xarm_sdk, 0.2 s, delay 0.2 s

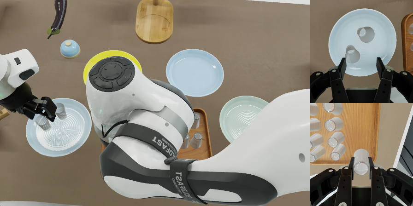R 246 87 121, 1 3 -100, -99 -11 -1, 26. L 343 307 91, 3 -23 -97, -15 -96 22, 61. Camera -16 3 850, 49 1 -87, 6 -100 2
right.set_servo_cartesian([245.8, 86.5, 120.7, -179.2, 1.7, -83.6])
right.set_gripper_position(253)
left.set_servo_cartesian([342.6, 307.3, 90.8, 167.3, -3.6, -8.2])
left.set_gripper_position(594)

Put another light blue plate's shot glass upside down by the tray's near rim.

right.set_servo_cartesian([251.0, 93.6, 115.7, -180.0, 0.2, -84.1])
right.set_gripper_position(0)
left.set_servo_cartesian([336.8, 309.5, 89.8, 167.6, -2.6, -7.2])
left.set_gripper_position(595)
